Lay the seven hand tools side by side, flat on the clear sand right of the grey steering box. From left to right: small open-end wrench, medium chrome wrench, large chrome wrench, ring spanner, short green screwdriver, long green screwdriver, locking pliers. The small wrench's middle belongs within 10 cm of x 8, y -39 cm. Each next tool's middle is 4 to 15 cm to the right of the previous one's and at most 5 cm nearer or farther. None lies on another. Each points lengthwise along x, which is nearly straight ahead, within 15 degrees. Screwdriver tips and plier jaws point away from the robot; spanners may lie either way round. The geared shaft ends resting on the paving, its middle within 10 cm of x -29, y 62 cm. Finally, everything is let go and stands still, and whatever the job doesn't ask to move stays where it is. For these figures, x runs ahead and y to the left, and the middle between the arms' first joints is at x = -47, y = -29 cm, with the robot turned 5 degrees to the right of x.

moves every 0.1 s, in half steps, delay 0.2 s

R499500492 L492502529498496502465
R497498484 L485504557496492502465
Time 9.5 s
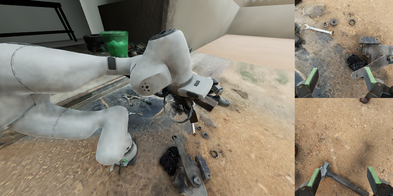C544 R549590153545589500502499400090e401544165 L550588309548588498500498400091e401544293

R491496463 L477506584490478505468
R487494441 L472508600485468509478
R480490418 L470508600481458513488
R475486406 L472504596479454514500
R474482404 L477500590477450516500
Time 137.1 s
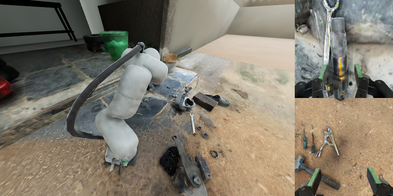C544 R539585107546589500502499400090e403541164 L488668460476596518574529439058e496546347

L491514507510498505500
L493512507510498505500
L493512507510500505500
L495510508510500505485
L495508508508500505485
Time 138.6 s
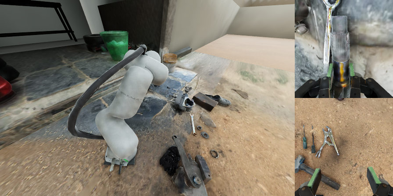C544 R539585107546589500502499400090e403541164 L487670460474595519573532440034e497547348

L502504502
L502474502
L502444502
L502446502
L502446502
L502446504
L502446504
L502446504
L502448504
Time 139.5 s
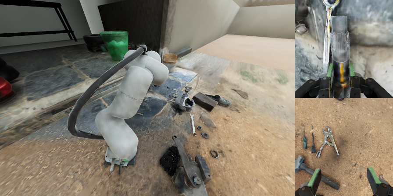C544 R539585107546589500502499400090e403541164 L487670460473594520573533440034e497546347

L500456502
L498472500
L496488498
hold
L500508500
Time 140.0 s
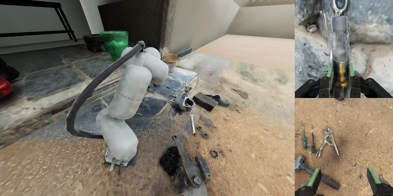C544 R539585107546589500502499400090e403541164 L487662460475594522573534441034e496544345

L502508502
L504506506
L503504508
L501504508
L501504508
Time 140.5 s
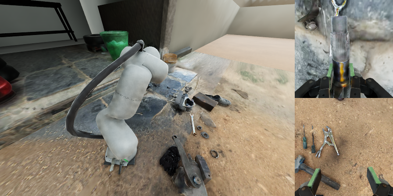C544 R539585107546589500502499400090e403541164 L487663459474594521573533441034e495543344

L501504508
L501502510
L501502510
L501500508
L500500506
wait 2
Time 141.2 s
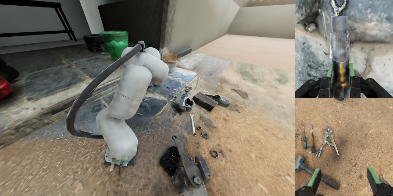C544 R539585107546589500502499400090e403541164 L487664461474594522573534440034e496544345

hold
hold
hold
hold
L504500498
L504500498
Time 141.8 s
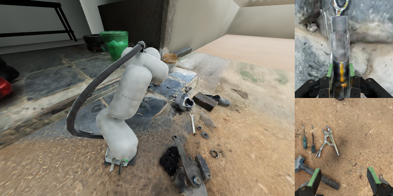C544 R539585107546589500502499400090e403541164 L487664461474594522573534441034e496544345

L504500498
hold
hold
hold
hold
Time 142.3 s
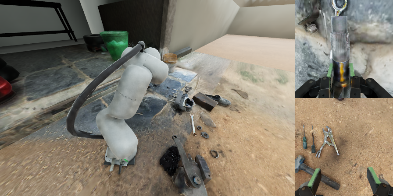C544 R539585107546589500502499400090e403541164 L487664461474594522573534441034e495543345

L502470498494500494490
L502440496489500489490
L513416485484500479490
L522400476478502470490
L540418453475504464490
L555444434473504462490
L560498431476504468490
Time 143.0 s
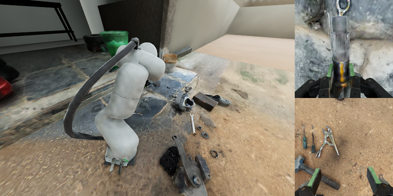C544 R539585107546589500502499400090e403541164 L489651459486598511578518440034e489540344

L557542434478504472490
L542574451485504481490
L527586462491504489490
L512582477496502494490
L507558491
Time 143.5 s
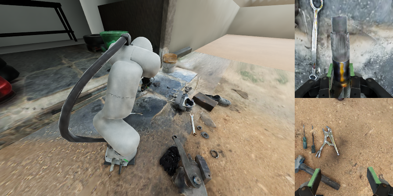C544 R539585107546589500502499400090e403541164 L497655450499600500578501438034e485537343

L506546496
L504538498
L504528496
L504530496
L504532494
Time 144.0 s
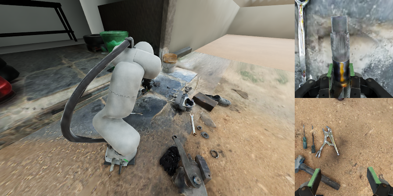C544 R539585107546589500502499400090e403541164 L497663449499600499578500438034e487540346

L504534494
L502536494
L502532494
L502530494
L502530494
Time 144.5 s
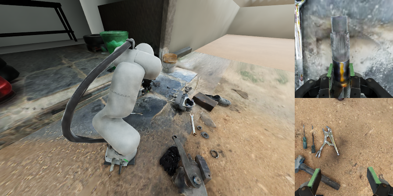C544 R539585107546589500502499400090e403541164 L497666449499600499578500438034e487541347

L502524494
L502520494
L502516494
L502514494
L500512494
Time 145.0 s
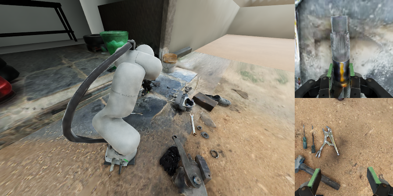C544 R539585107546589500502499400090e403541164 L498669450500600499578500437034e488542348

L498510494
L498504496
hold
hold
L500504498500500500518
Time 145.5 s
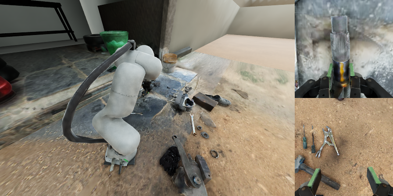C544 R539585107546589500502499400090e403541164 L498670449500600500578500437034e488542348

L500506498500500500518
L500504498500500500518
L499510492498500502512
L495492488
L493472483494502504500
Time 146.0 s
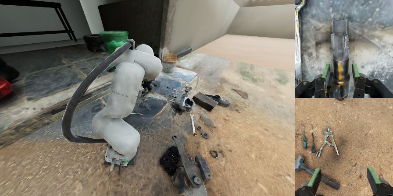C544 R539585107546589500502499400090e403541164 L499666451502600503578500437052e487541347

L492450479492504505500
L488434475490506505500
L481428480489510507490
L477430486489514509490
L465446505489516511492
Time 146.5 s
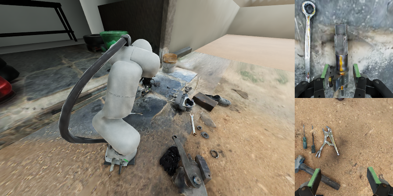C544 R539585107546589500502499400090e403541164 L499653452505600505576500436050e484537343

L454462522489518511500
L441490541489518511500
L431514555489518511500
L433548563487518513500
L443572562487516513500
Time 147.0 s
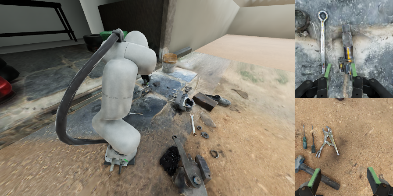C544 R539585107546589500502499400090e403541164 L491638459505600506568501427041e480535343

L464580547487512511500
L481592533487508509500
L494592520485504507500
L499588512488502505500
L499582508488500503500
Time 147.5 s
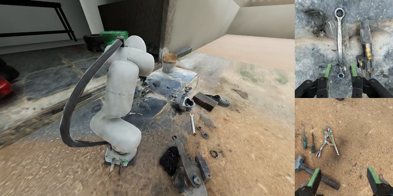C544 R539585107546589500502499400090e403541164 L484643467502600505564503423041e479540349

L498576506490500503500
L498566504490500503500
L500564502492500503500
L502564502492500503500
L502566500492500503500
